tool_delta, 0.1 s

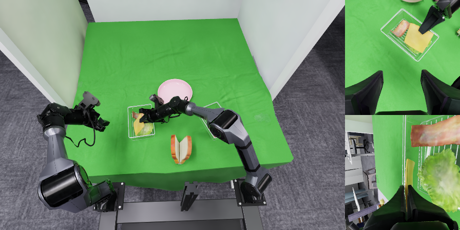R -162 832 472, -81 58 -1, 58 81 9, 4. L -307 702 409, 35 83 43, 77 0 -63, 55. Camera 933, -1 86 52, 100 1 0

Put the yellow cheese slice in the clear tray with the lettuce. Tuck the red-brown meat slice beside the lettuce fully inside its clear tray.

R497517518501499500497 L501499501500502499499
